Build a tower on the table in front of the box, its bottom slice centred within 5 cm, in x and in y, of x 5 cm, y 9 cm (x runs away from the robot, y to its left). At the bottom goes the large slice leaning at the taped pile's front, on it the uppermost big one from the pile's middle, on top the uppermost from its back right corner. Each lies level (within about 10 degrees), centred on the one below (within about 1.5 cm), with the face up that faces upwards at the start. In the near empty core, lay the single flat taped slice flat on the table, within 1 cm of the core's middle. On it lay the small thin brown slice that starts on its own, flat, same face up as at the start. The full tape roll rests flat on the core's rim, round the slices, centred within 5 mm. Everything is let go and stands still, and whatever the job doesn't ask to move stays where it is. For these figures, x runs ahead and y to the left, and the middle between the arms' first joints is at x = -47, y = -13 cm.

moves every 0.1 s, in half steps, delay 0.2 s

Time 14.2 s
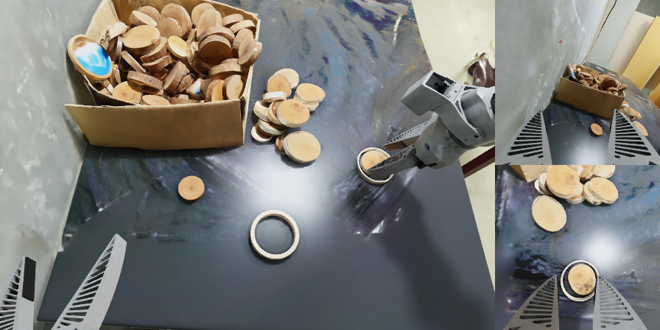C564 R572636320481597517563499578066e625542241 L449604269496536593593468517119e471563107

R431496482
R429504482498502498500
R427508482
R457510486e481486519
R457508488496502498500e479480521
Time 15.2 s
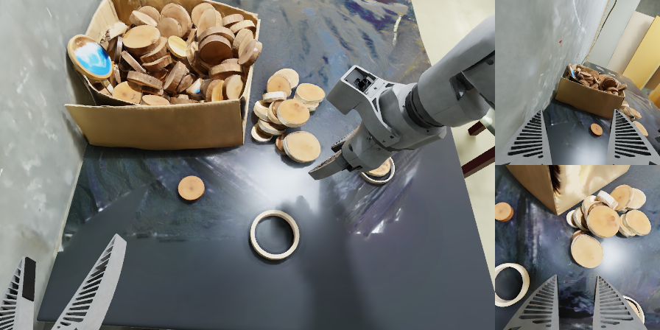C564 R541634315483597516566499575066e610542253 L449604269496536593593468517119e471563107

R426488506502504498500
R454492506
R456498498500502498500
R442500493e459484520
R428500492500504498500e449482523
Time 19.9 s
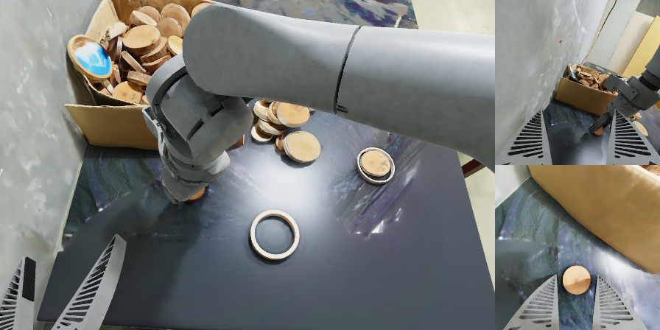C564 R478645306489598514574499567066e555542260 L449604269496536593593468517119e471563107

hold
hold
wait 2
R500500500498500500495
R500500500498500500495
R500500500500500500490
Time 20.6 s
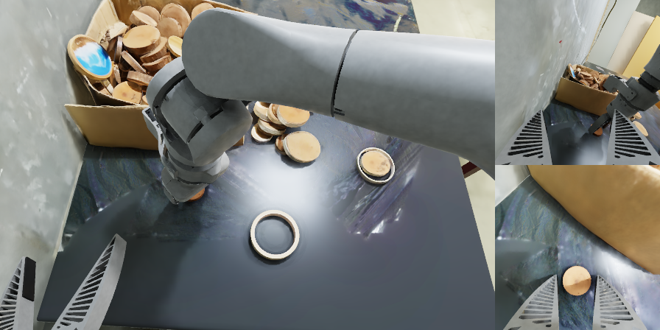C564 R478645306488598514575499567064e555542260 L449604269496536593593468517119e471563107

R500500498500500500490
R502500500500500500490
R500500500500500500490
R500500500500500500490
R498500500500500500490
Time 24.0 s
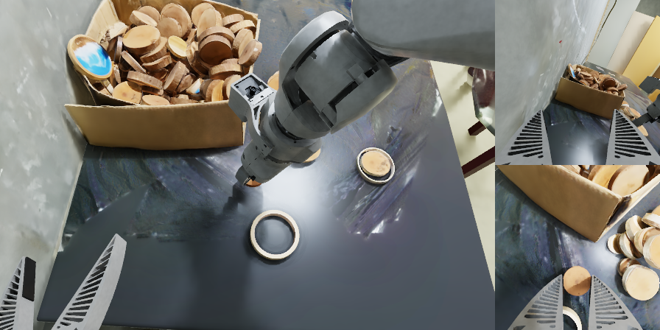C564 R511636311489598514577499564048e588535263 L449604269496536593593468517119e471563107

R582502510500504498500
R580502510
R578502510500504500500e551508481
R578502510e549508479
R576506506500504500500
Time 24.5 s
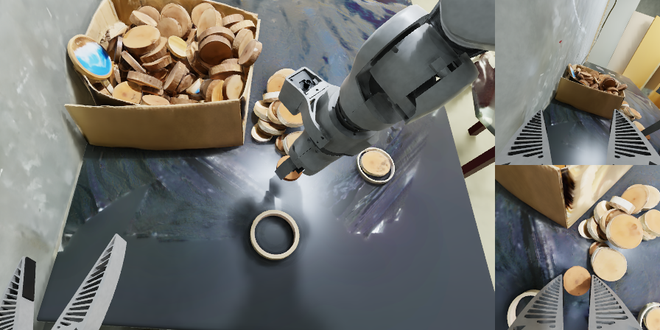C564 R530635315489598516579499562048e601534259 L449604269496536593593468517119e471563107

R576504506
R576502508500504500500
R574500510
R574498510500504500500
R574498510
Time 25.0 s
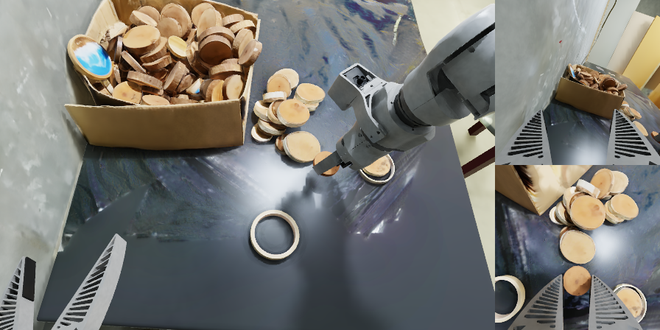C564 R548635317490598516580499560048e612534253 L449604269496536593593468517119e471563107

R574498510
R572502510500504500500
R566506510
R558506509
R550508507e515486489
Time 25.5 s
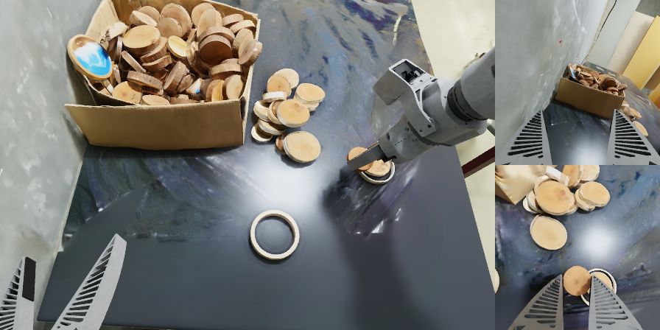C564 R565635320490598516581499558048e619534249 L449604269496536593593468517119e471563107

R530506502e508482494
R515504511
R512516507
R516524501
R514524497
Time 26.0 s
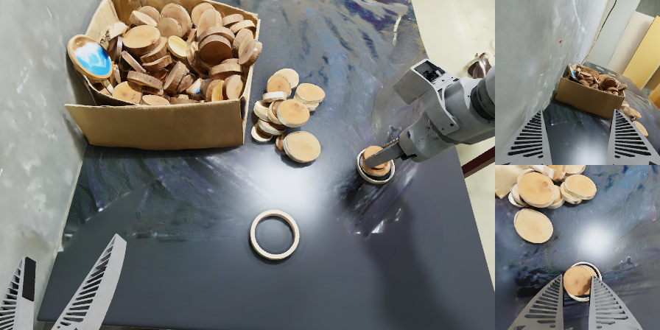C564 R572637321490598517582499558048e621532247 L449604269496536593593468517119e471563107

R512520497
R510518497
R510518497
R510518497e500494500
R510518497e500494500
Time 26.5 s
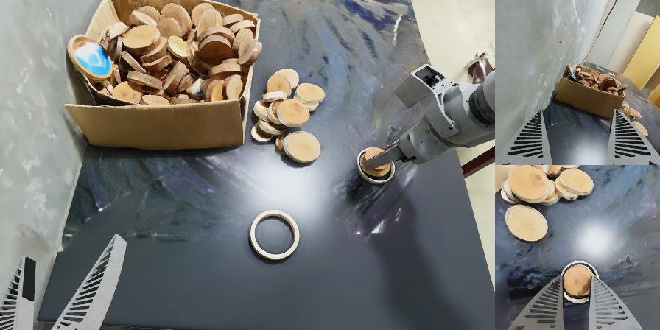C564 R574640322490598517582499558048e621533246 L449604269496536593593468517119e471563107

R502504506
R502504502
R504504500
R504504498
R504504498
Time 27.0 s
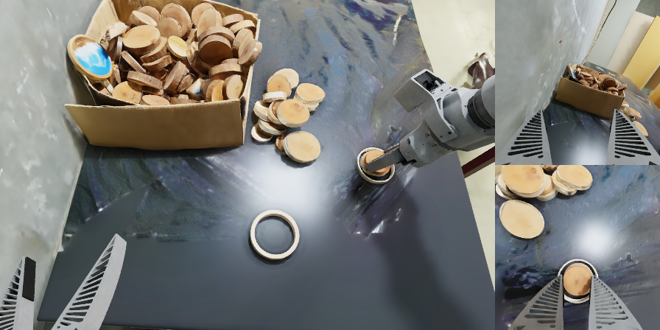C564 R575642321490598516582499557048e622533246 L449604269496536593593468517119e471563107

R504504498
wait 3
R500502500500502500514
R500502500500502500514
R500500500500500500509
hold
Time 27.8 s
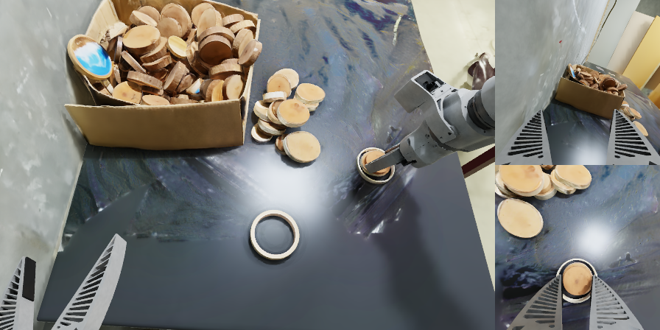C564 R575643321490598517582499557059e622533246 L449604269496536593593468517119e471563107

hold
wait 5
R492472492500500500540
R485444483500500498540
R463448476500498500531
R448468467500496500514
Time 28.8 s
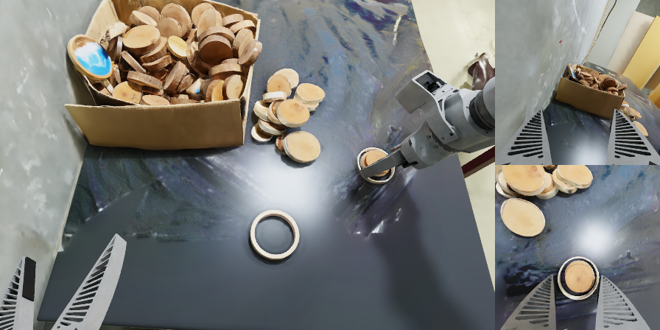C564 R574638319491598516582498557097e622532246 L449604269496536593593468517119e471563107

R440480461500494500506
R461484478
R457490480500496500500
R443494471500496500500
R434496462498494500500
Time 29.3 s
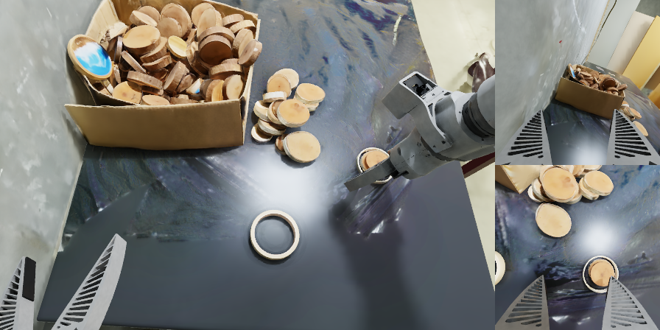C564 R563634311491599515581499559109e622529246 L449604269496536593593468517119e471563107

R457498474
R457498476500494498500
R446498467500494498500
R434498460498492500500
R455498474
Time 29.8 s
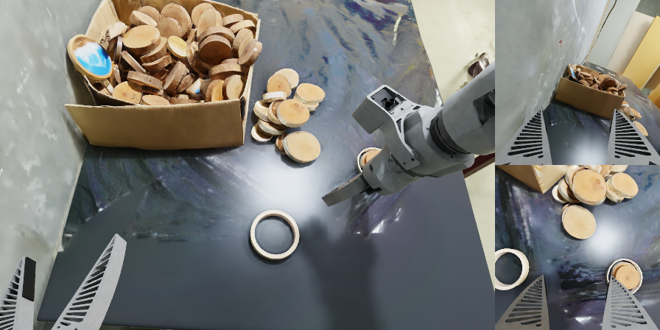C564 R550634303491599513578499562109e618528249 L449604269496536593593468517119e471563107

R457500472500494498500
R446500465498494498500
R436498459498494500500
R457498474
R457502472500496500500
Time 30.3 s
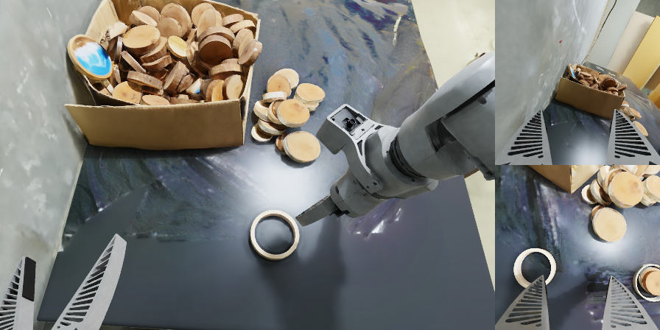C564 R537634294491599511575499566109e613527253 L449604269496536593593468517119e471563107

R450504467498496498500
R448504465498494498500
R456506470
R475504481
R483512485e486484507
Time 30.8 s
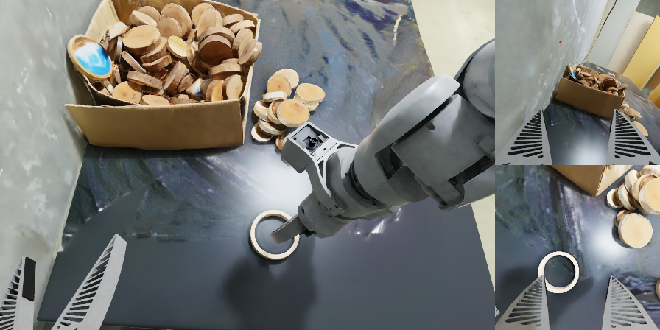C564 R526634287492599511573499568109e607527257 L449604269496536593593468517119e471563107

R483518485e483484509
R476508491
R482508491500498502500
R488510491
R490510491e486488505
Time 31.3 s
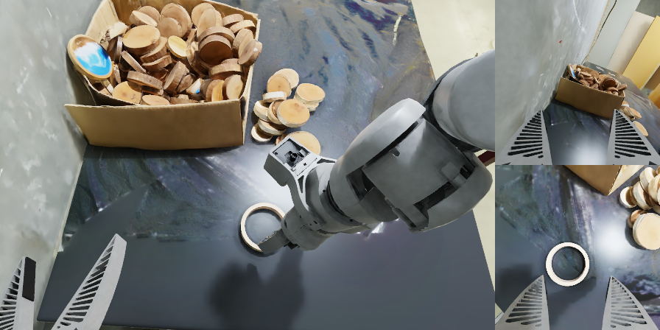C564 R522637285492599510573499568109e603525259 L449604269496536593593468517119e471563107

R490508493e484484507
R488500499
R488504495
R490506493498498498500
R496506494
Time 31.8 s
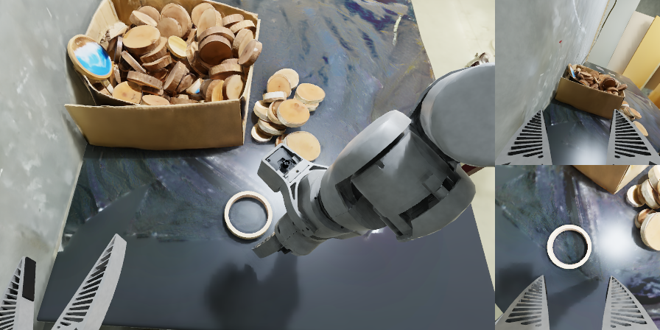C564 R520639283491599510573499569109e601524260 L449604269496536593593468517119e471563107

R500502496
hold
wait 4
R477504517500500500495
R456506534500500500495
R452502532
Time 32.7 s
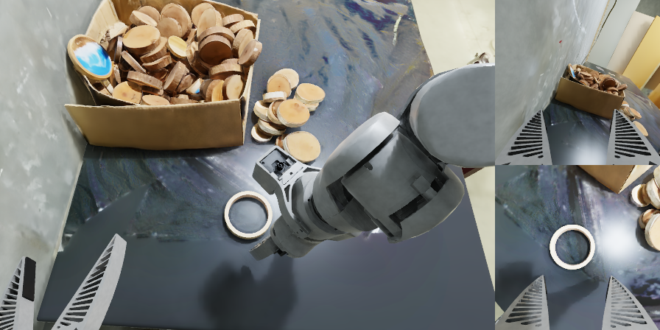C564 R518640284493599509572499569107e597525261 L449604269496536593593468517119e471563107

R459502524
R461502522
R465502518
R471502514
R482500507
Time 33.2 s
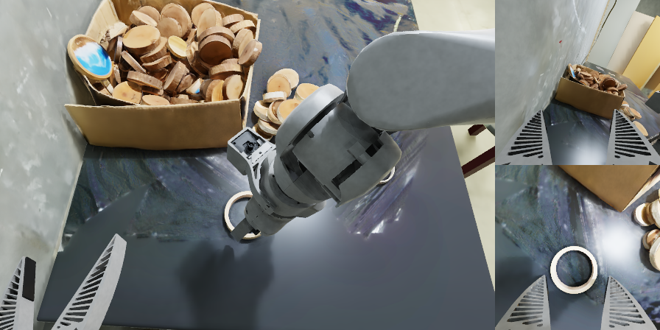C564 R509641291493599510572499569104e588527264 L449604269496536593593468517119e471563107

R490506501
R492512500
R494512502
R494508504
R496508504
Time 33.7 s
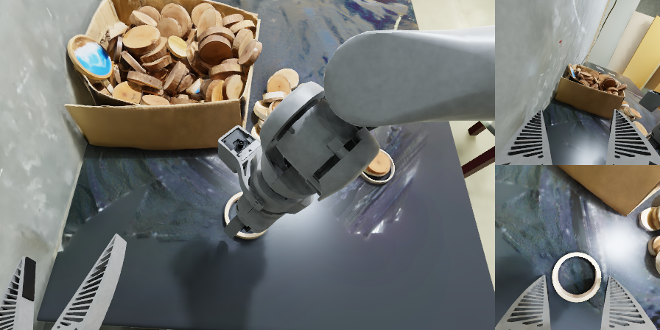C564 R507643292493599509572499569104e585528264 L449604269496536593593468517119e471563107

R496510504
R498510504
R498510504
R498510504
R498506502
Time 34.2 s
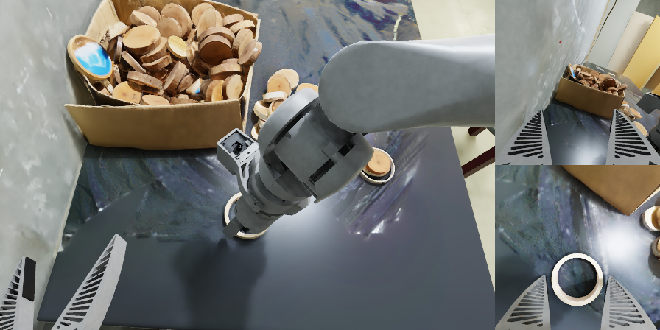C564 R507645292492599509572499569104e585530264 L449604269496536593593468517119e471563107

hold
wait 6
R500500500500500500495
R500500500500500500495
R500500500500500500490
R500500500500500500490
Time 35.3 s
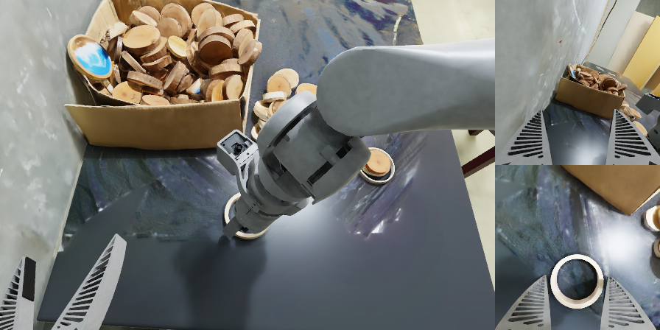C564 R506646292492599509572499569099e585530264 L449604269496536593593468517119e471563107

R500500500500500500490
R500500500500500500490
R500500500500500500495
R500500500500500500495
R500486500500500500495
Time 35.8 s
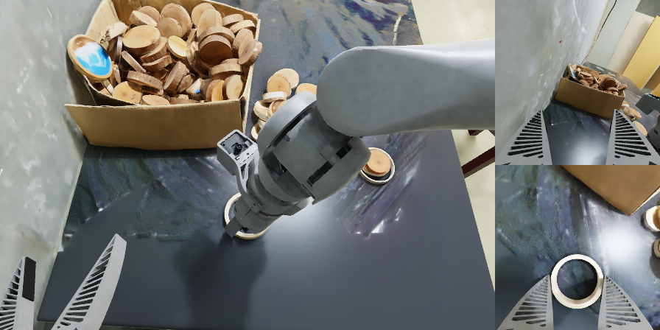C564 R506646292492599509572499569090e585530264 L449604269496536593593468517119e471563107

R500470498500500500505
R502454500
R500446502
R500464504
R500484506
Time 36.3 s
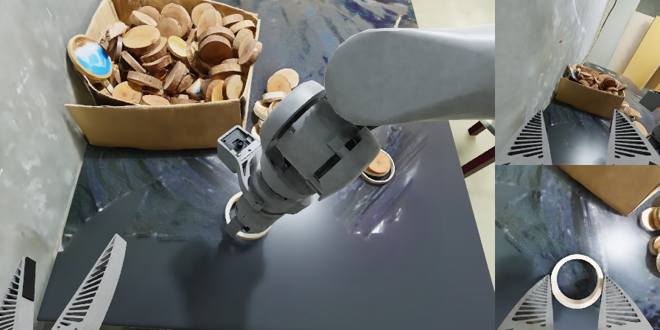C564 R507640291492599509572500569090e585527264 L449604269496536593593468517119e471563107

R500492502
R498492502
R498492502
R498494502
R498496502
hold
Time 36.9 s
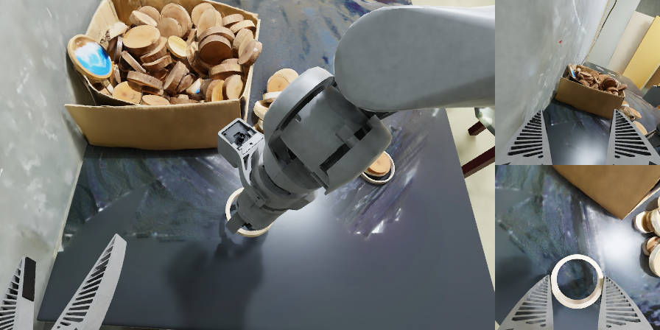C564 R507638292492599509572499569090e587525264 L449604269496536593593468517119e471563107

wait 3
R527498511
R555498523500502500500
R569498528500504500500
R573500528
R567500524500504500500
R567502524500506500500e545510484
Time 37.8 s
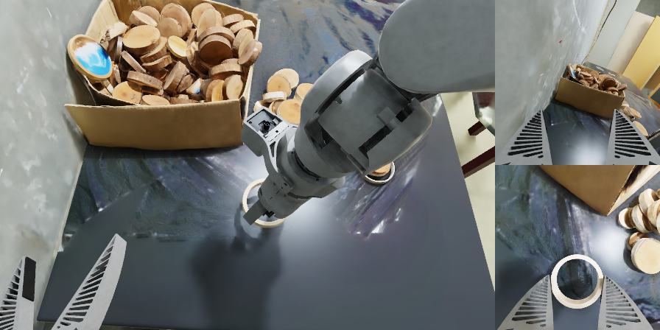C564 R518637297492599510573499568090e594524262 L449604269496536593593468517119e471563107

R569502526e543514484
R569502522498506500500
R571502522498508500500
R571502526500506500500
R571502528500506498500
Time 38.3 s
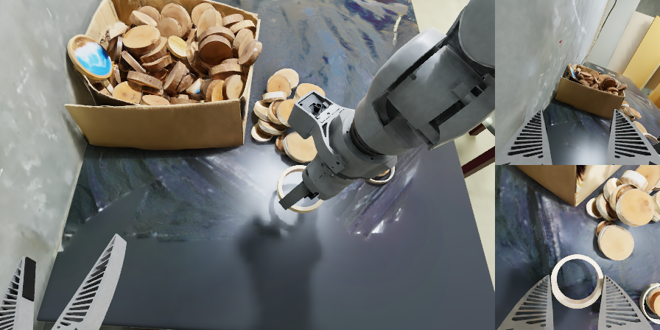C564 R534636304492599510576500565090e604525258 L449604269496536593593468517119e471563107

R571502526498506498500
R573500528498506500500
R571500526500506500500
R571500526500506498500
R571500526500506498500
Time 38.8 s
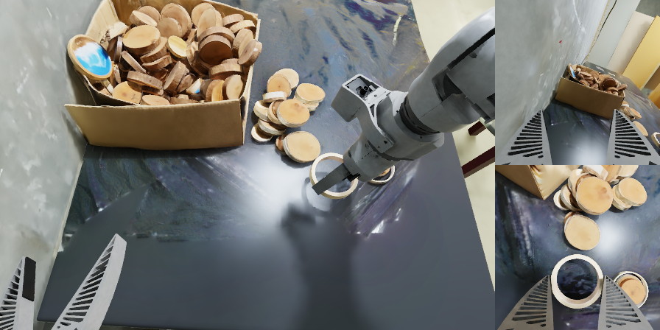C564 R551635311493599510579499561090e611525255 L449604269496536593593468517119e471563107

R571500526
R571504524498504500500
R565506521498506500500
R555508517
R545510512
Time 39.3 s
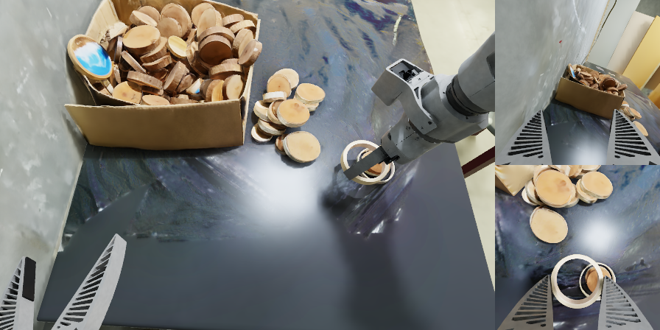C564 R567635318494599511581499558090e615526252 L449604269496536593593468517119e471563107

R528508503
R516518499
R512526497
R512528499
R510524499e498496502
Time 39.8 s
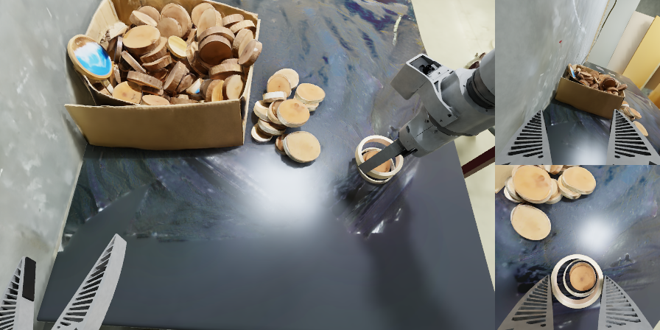C564 R573637321494599511582499558090e616526251 L449604269496536593593468517119e471563107

R508522498e498494502
R500508506
R502510504
R506516500
R506518498
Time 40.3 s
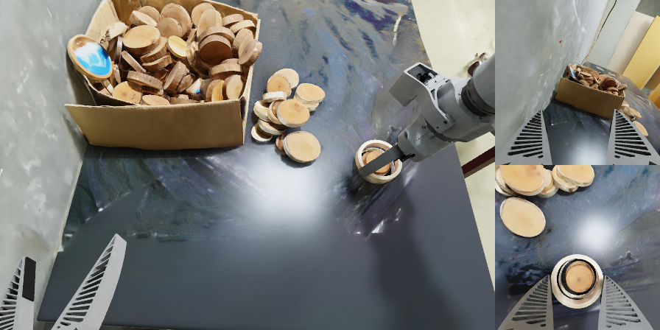C564 R575640321494599511582499558090e616527251 L449604269496536593593468517119e471563107

R506516496
R504510496
R502508496
R502508496
R502508496
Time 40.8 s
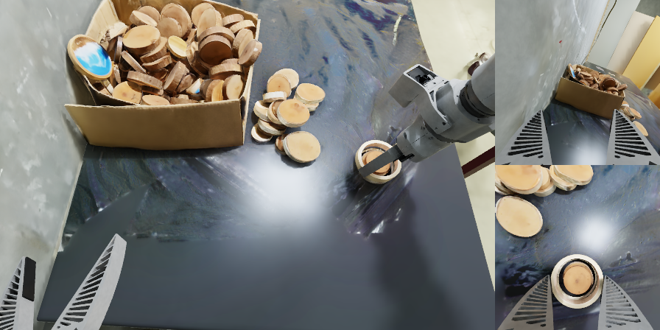C564 R575642321494599511582499558090e616527251 L449604269496536593593468517119e471563107

R502508496
R502504496
hold
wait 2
R500500500500502500514
R500500500500502500514
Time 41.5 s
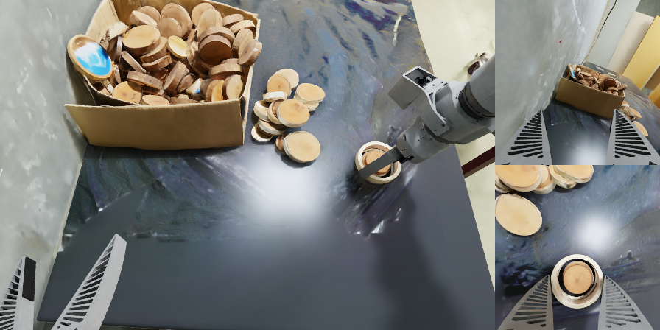C564 R575643321494599510582499558090e616527251 L449604269496536593593468517119e471563107

R500500500500502500509
hold
hold
hold
hold
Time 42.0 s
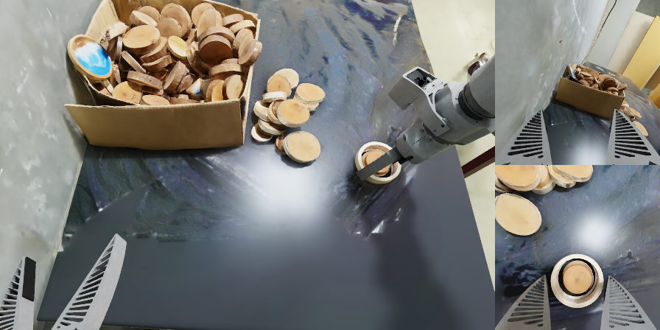C564 R575643321494599510582499557103e616527251 L449604269496536593593468517119e471563107

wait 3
R494474500
R488450499502500502500
R462448508509498511500
R441462511515498519500
R451476509513498515500
R449486509515500517500
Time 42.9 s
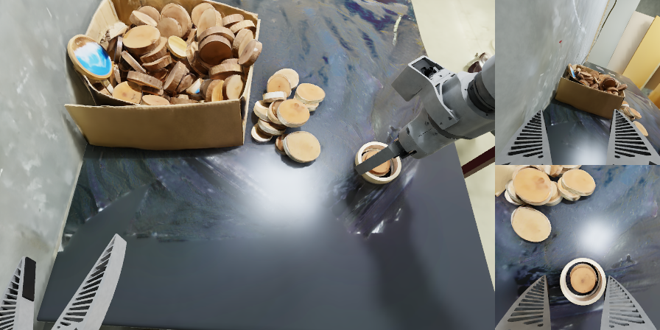C564 R569635321488598515582502557103e619526248 L449604269496536593593468517119e471563107

R433490512519498525500
R427496508518498529500
R431500508521500527500
R433504508519500525500e526544463
R444506507515498519500e515542475
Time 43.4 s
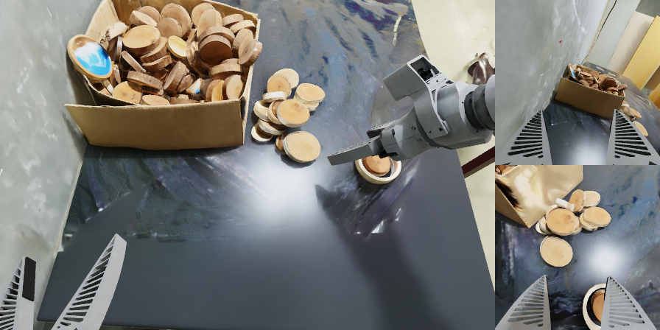C564 R553633324468590530581508559103e627529241 L449604269496536593593468517119e471563107

R456516498509498515500
R468512496505498510500
R474512501504500506500
R478512503504500504500
R478512501
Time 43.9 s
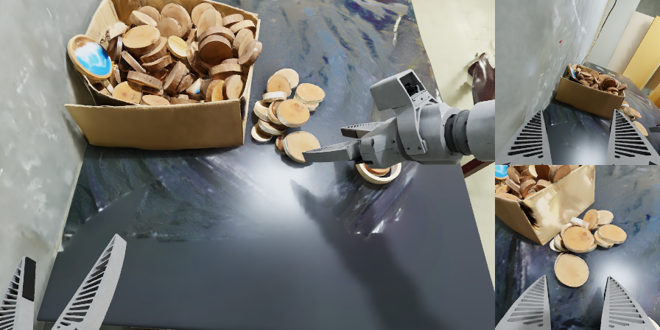C564 R544635326458582538579513559103e630536236 L449604269496536593593468517119e471563107

R480510501502498504500
R484508503
R488508503
R488506503502498502500
R488506503
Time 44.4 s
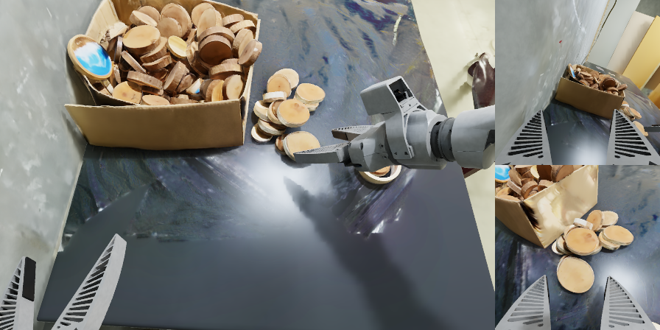C564 R540637327456581539579514560103e629538237 L449604269496536593593468517119e471563107

R488506503
R490504501502498502500
R494500502
hold
hold
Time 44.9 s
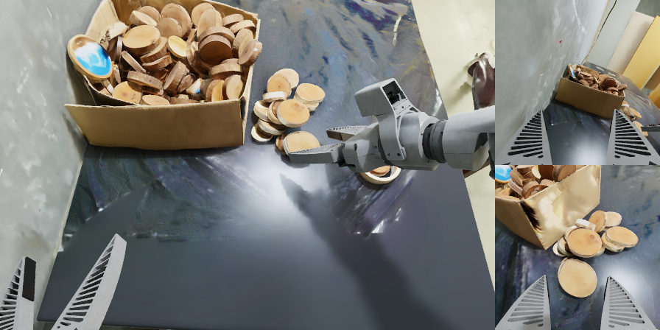C564 R538638327455580540578514560103e629539237 L449604269496536593593468517119e471563107

hold
R496504500502500500495
R496510502502500500495
R496512500500500498490
R496512500500500498491
R496512500500500500495
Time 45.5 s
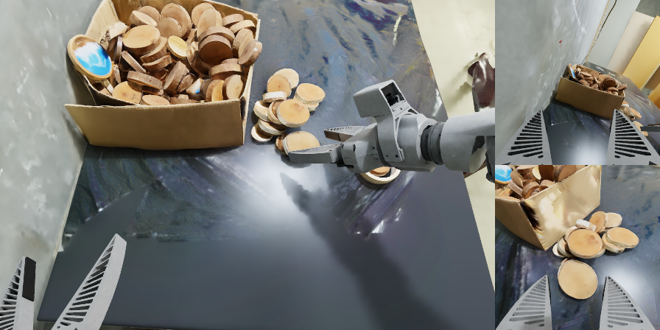C564 R538639328455579541578514560093e628540237 L449604269496536593593468517119e471563107

R498514502
R498514502
R496514500
R496514498
R496512498
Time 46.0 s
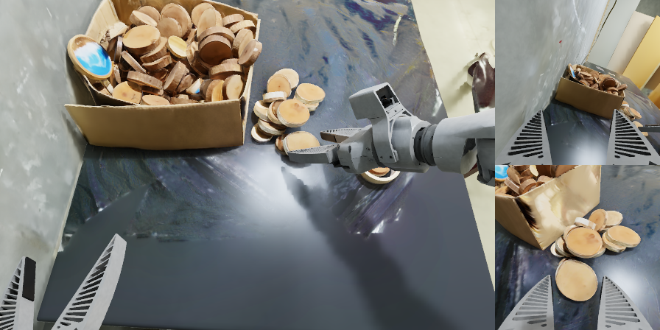C564 R537642329455579541579514560088e627541238 L449604269496536593593468517119e471563107

R496510498
R498508498
R500506498
R500504496
R498504496
